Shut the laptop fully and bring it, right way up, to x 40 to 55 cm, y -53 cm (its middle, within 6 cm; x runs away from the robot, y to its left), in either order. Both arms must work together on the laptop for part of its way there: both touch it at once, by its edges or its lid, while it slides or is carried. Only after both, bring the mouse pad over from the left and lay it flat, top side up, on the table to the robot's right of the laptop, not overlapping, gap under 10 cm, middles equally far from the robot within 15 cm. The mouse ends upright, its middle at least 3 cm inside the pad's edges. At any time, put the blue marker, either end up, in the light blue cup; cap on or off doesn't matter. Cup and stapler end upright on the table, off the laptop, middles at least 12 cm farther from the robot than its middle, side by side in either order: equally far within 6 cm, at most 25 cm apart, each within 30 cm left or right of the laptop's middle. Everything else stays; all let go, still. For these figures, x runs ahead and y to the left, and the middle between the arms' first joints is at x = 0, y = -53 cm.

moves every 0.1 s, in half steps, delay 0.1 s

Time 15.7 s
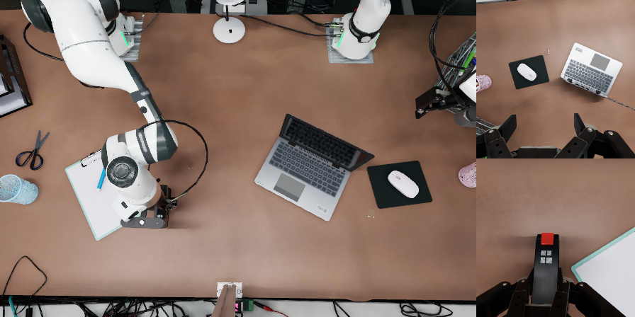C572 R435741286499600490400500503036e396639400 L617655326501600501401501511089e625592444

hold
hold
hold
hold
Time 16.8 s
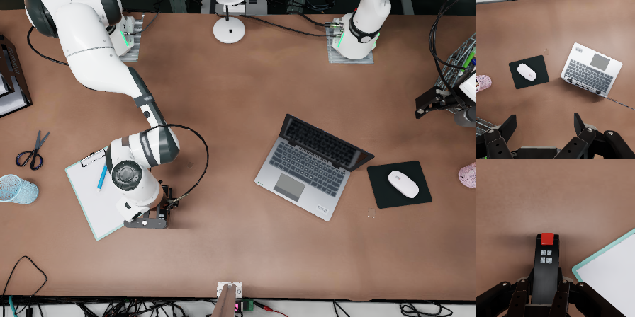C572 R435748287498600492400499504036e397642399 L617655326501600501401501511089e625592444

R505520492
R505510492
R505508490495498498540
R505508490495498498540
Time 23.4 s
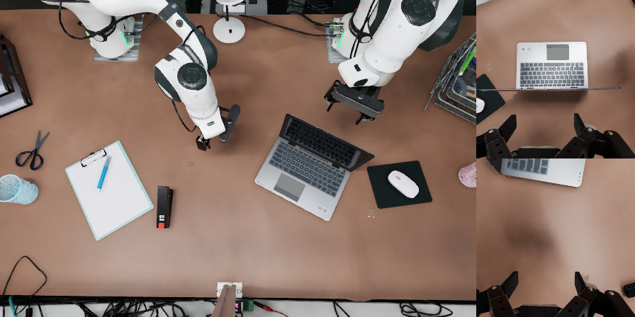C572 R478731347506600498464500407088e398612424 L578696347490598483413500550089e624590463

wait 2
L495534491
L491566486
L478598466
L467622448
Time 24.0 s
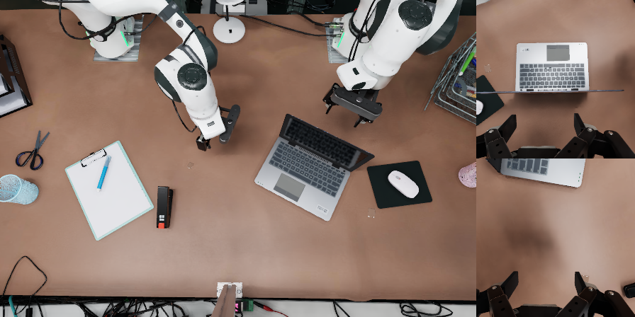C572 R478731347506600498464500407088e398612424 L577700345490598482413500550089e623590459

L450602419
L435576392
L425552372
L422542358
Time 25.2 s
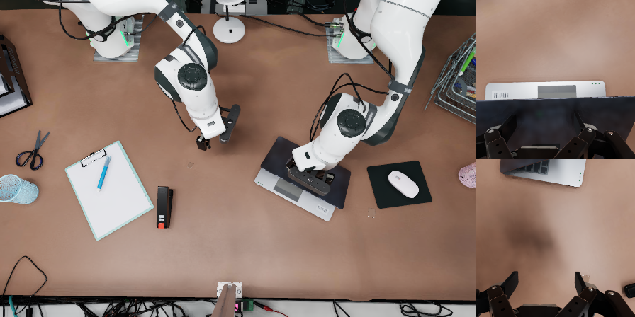C572 R478731347506600498464500407088e398612424 L553739307488598485414497550089e606614408

L489578455498498494500
L495558464496498495500
L500540472496498495500
L504532477496498495500
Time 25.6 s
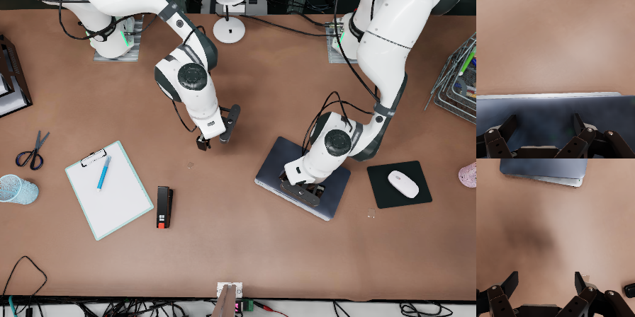C572 R478731347506600498464500407088e398612424 L550753302488598485414497550089e602625400

L506524483496498495500
L507520485496498495500
L508514486495498493500
L508510486497498493500
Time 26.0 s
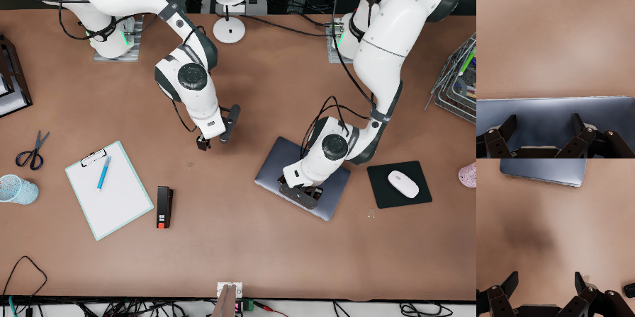C572 R478731347506600498464500407088e398612424 L550758301488598485414497550089e602628398

L508506488498498494500
L508506488498496494500
L508506488498496494500
L509508490498496494500
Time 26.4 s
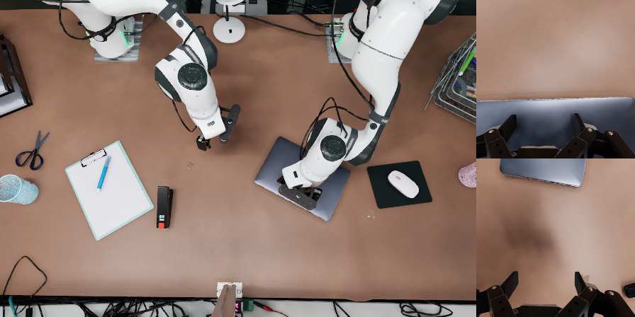C572 R478731347506600498464500407088e398612424 L549759301488598485414497550089e601629398

L509508490498498494500
L509510490498498494500
L510510492498498494500
L510510492498498494500
L510510492498498494500
L510510492498498494500
L510510492498498494500
L508510493
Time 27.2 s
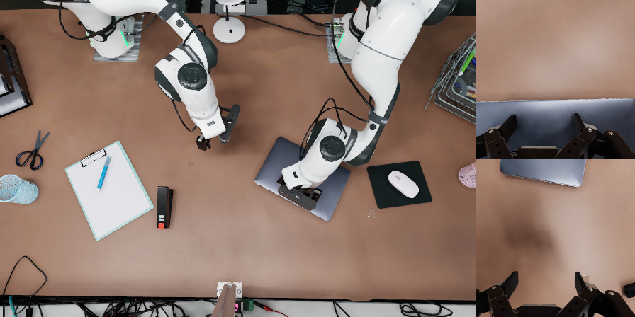C572 R478730347506600498464500407088e398612424 L549759300489598484413498550089e601630398

L509510495
L507510495
L507510497
L507508497
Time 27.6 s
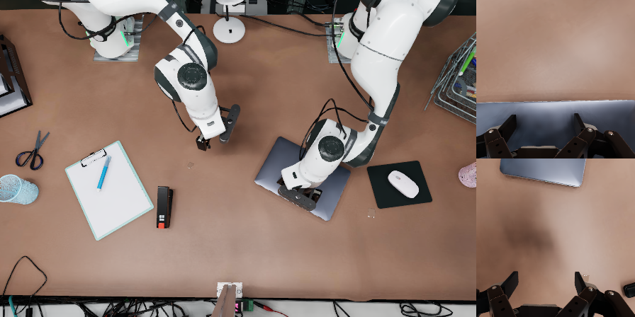C572 R478730347506600498464500407088e398612424 L550759299490598484413499550089e601630398

L508508499
L506508500
L506508500
L512476508
L517442517
L540428521500518496500
L563414525502536495500
L591426530503560492500
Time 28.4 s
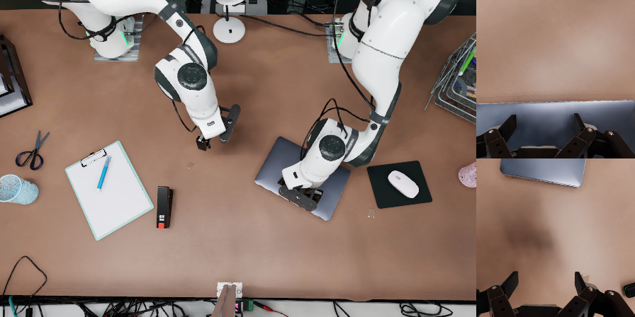C572 R478730347506600498464500407088e398612424 L551757299490598483415501552089e602629398

L608442529505574492500
L614460529505582492500
L610472531507586491500
L601476530507588491500
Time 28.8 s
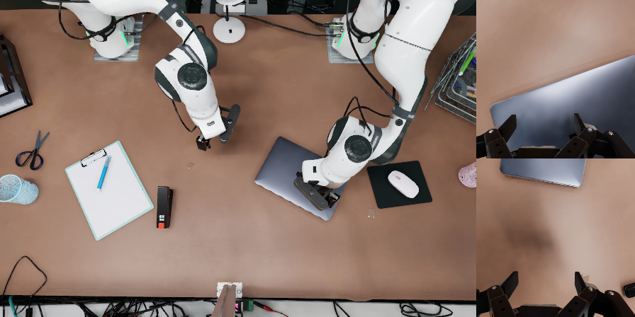C572 R478730347506600498464500407088e398612424 L566752299490599487438504578089e611623399

L596474527505588492500
R522518491 L592472527505588492500
R543534484 L594470526505588492500
R578560470500502500500 L594470526505588490500
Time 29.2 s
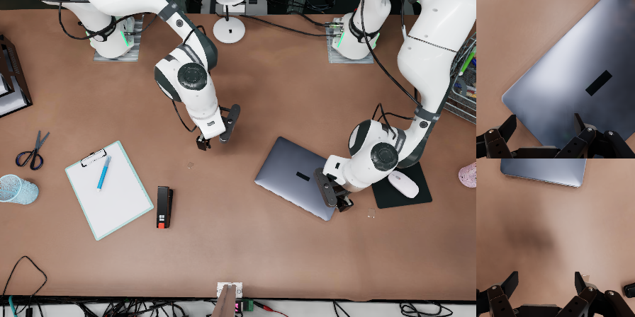C572 R478731348506600498465500406088e399613424 L581752299490599494476504597089e621623398

R611584453 L595470524505588490500
R626600443498506501500 L594470522503588492500
R632608441498508501500 L591470521505586492500
R608604448496508501500 L576478518504574494500
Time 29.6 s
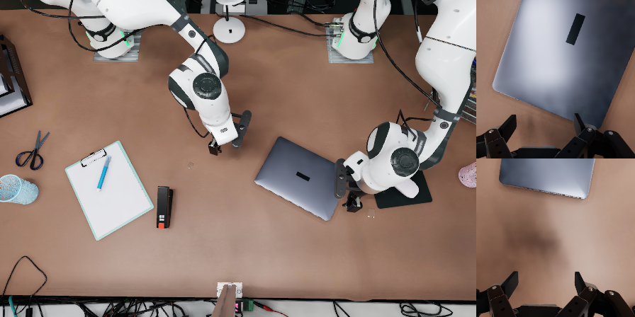C572 R489738345507600499465502406088e405621419 L596752300494600498519503598089e628623398

R581592454496506501500 L558486518504562494500
R552582463497506503500 L534508515503540497500
R532572471495506504500 L515528516504526499500
R521560477495506504500 L501540515503514501500
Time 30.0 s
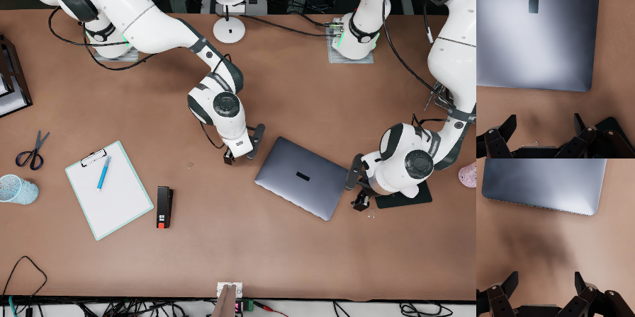C572 R499751341508600500465503407088e412635413 L606753301497600501545501590089e633623398

R517550483495506504500 L495542510503510501500
R518542485494504502500 L497534503501508502500
R518540485493504503500 L499522498498506501500
R518532485493504503500 L502506495498506501500
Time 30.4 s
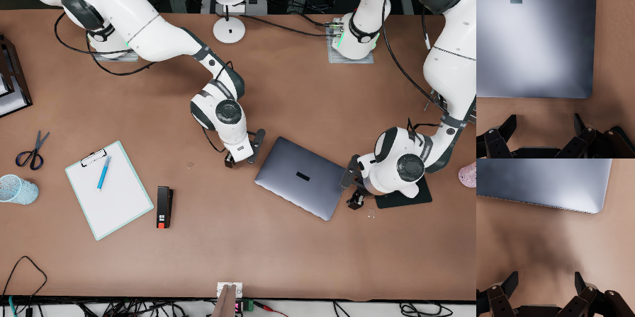C572 R499757341507600501464503407088e414640412 L605762303497600503547499588089e634627395

R520526484492504501500 L502492493
R500500500500500500500 L500500500500500500500
R500500500
hold
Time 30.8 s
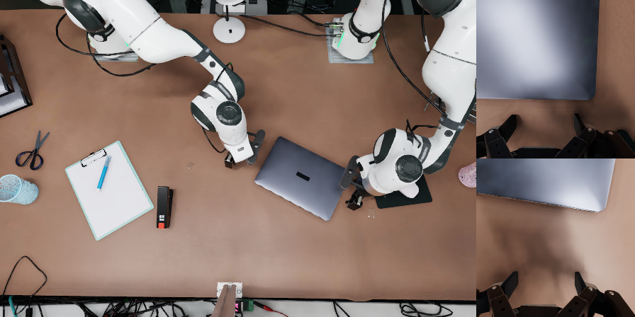C572 R499759341506600501464504407088e414641411 L605763303497600503547499588089e634628395

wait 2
R501502504
R501502504
R501502504 L491500504500504500500
R501502504 L479500508497508499500
R501502504 L467500515497508499500
R501502504 L455500522500508500500
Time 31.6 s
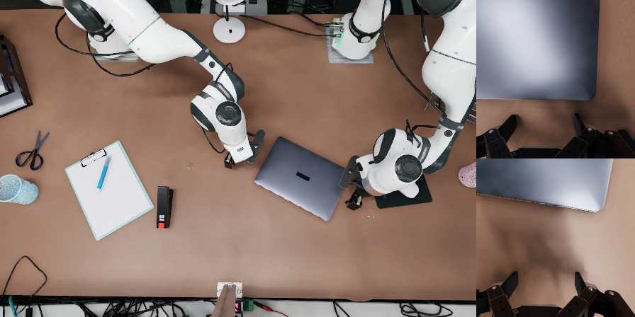C572 R498759341506600501464504407088e414641411 L605763303497600502548500588089e634628394

L451498529
L449492535
L441486542e483474517
L432484547
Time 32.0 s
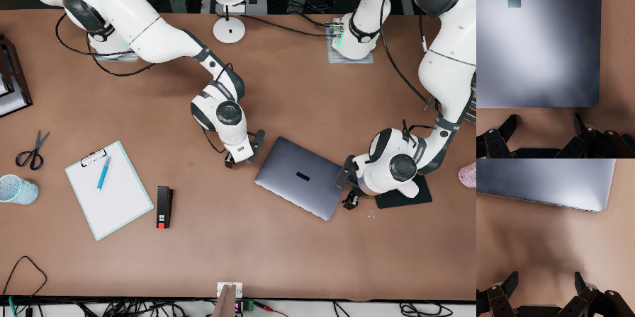C572 R499759341506600502465504407088e414641411 L601763303497600502550500587089e632628394

L438486550
L443486552
L427486567501498502500
L412486583503492503500
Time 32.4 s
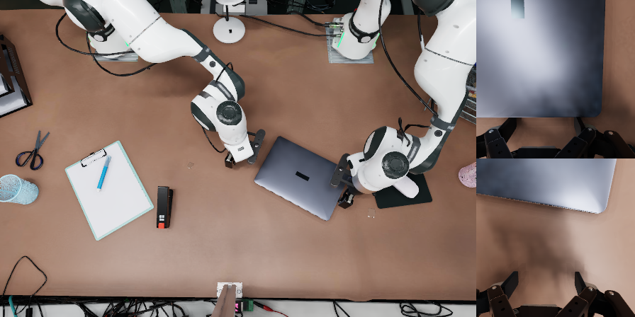C572 R499759341506600502465504407088e414641411 L598763304498600501549500587089e630627395

L413484580503494503500
L408488584503492503500
L408492584504492505500e470462527
L400490592504488505500
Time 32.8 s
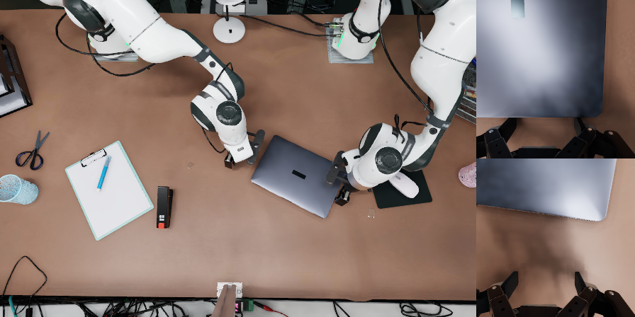C572 R498759341506600501464503407088e414641411 L595763307499600500547500588089e629626396

L407494587504490505500
L415496580504492505500
L426492569505494507500e478472521
L423488572505492507500
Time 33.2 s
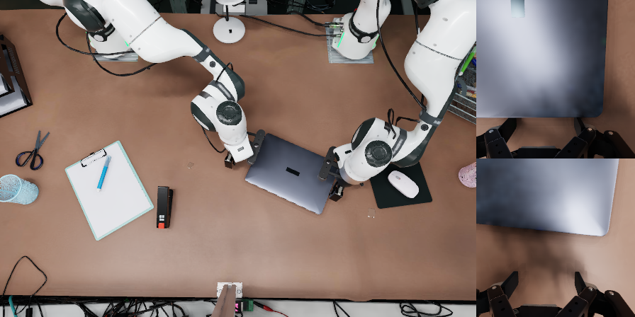C572 R499759341506600501464503407088e414641411 L590763311500600500544500590089e626624397

L421484573505492507500
L422484571505492507500
L425488567505494507500
L428492564505494507500
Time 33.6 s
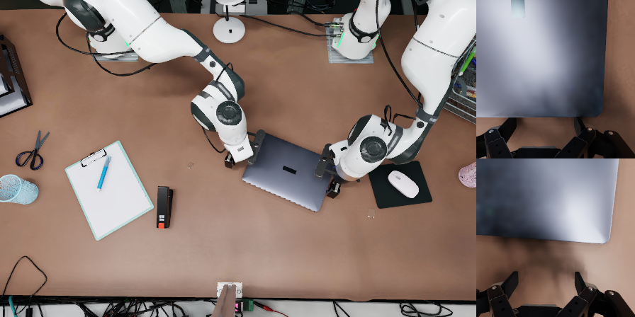C572 R499759341506600501464504407088e414641411 L587763314500600500541500591089e625622398

L433490560505496507500
L437494554505496507500
L439492553505498507500
L440492551505498509500
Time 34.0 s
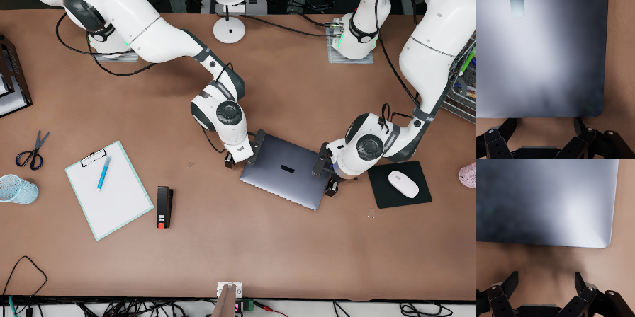C572 R499759341506600501464504407088e414641411 L586763315500600500540500592089e624622398

L500500500500500500500
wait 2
L498498501
L499496503
L499494503
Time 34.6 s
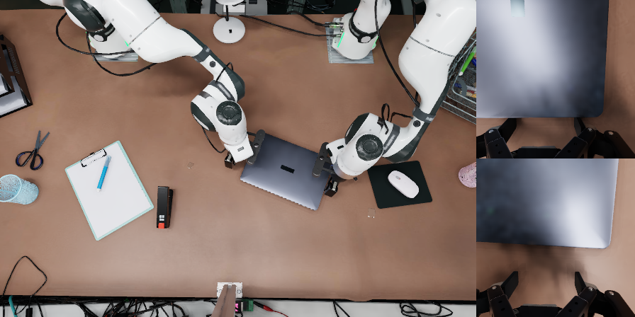C572 R499759341506600501464503407088e414641412 L586763315501600500540500592089e624622398

L499494503
L499494503
L499494503
L499494503
L499494503
L499494503
L499494503
L499494503
L499494503
R511510496496508501500 L500488504502502506500
R520520490492514501500 L500480504505506509500
R531522486492514501500 L500484506505506509500
R537526486494512500500 L500492506505504509500
R544526481496508501500 L494496511505502509500
R548524473498508501500 L486494514505502509500
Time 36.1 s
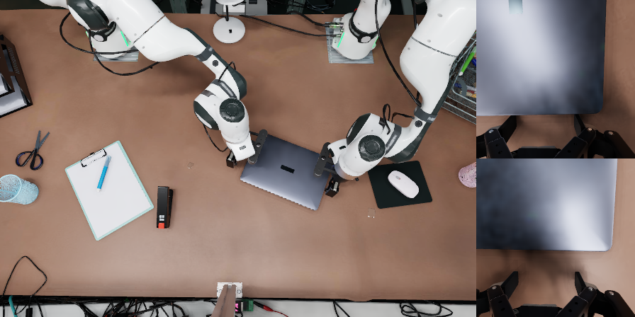C572 R501760341506600498461501408088e416642413 L587763315500600500541500591089e624622398

R541524472498508501500 L470494522505502509500
R529526476501506502500 L458494529505502509500
R521526481501506502500 L445492534505502509500
R515520484501506504500 L438490539505502507500
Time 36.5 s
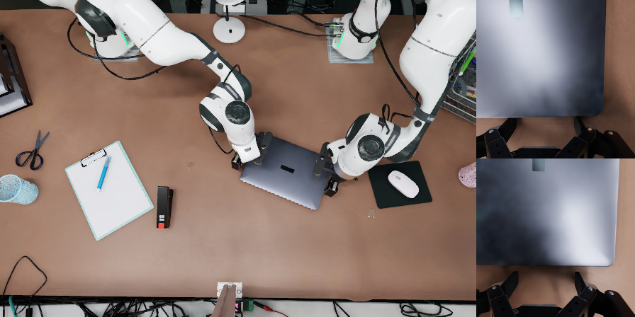C572 R506762339507600497461500408088e418647412 L586763315500600500541500591089e624622398

R514516486501506504500 L427490545505502507500
R513520489501506504500 L415490552505502507500
R497518493501502502500 L405490560505502507500
R483520494501500502500 L395486568503500507500
